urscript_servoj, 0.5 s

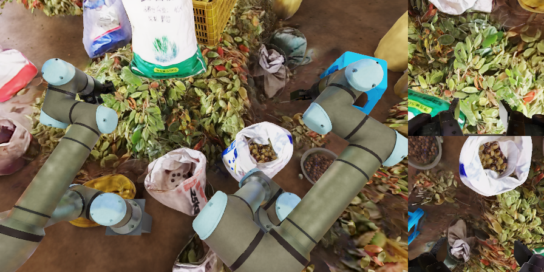R joints 45 -128 111 -95 -72 -41, 368 -405 778, 48 -2 -88, -2 100 -3, 88. L joints 74 -116 117 -119 -83 -34, 445 400 704, 46 1 -89, -32 94 -16, 56. Camera -147 -22 1421, 48 0 -88, 0 -100 0
servoj([0.7922, -2.2325, 1.9355, -1.6665, -1.2495, -0.7235]) # right
rq_move(0) # right
servoj([1.2964, -2.0215, 2.0480, -2.0693, -1.4445, -0.5902]) # left
rq_move(93) # left

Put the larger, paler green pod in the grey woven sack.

servoj([1.3233, -1.8099, 2.0693, -2.2983, -1.4318, -1.1138]) # left
